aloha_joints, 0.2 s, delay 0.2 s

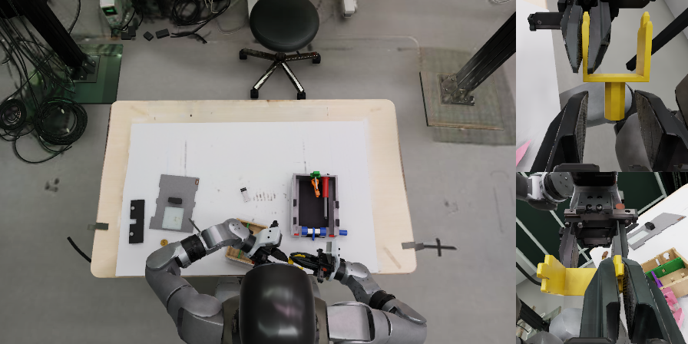R joints 2 -56 50 1 68 -29 56, 142 -66 151, 30 95 6, 82 -22 -53, 4. L joints -45 45 -62 -12 -53 32 -51, 121 -42 145, -46 -81 -36, -82 23 53, 33. Camera 65 38 1115, 31 -1 -95, -1 -100 1
[-0.783, 0.780, -1.078, -0.211, -0.925, 0.553, -0.893, 0.40, 0.032, -0.970, 0.873, 0.010, 1.182, -0.505, 0.975, 0.05]

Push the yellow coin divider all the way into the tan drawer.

[-0.783, 0.777, -1.078, -0.207, -0.924, 0.553, -0.897, 0.00, 0.032, -0.969, 0.873, 0.010, 1.182, -0.505, 0.973, 0.00]
